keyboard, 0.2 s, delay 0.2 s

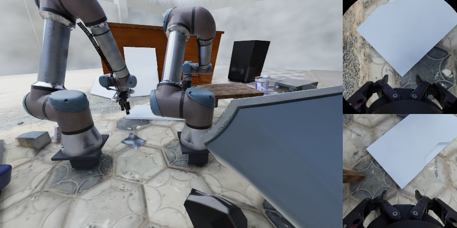R 123 387 1185, -6 99 -10, -66 3 75, 88. L -349 421 985, 1 100 2, 63 1 -77, 87. Camera 479, 0 40 92, 100 0 0

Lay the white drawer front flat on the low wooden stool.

-
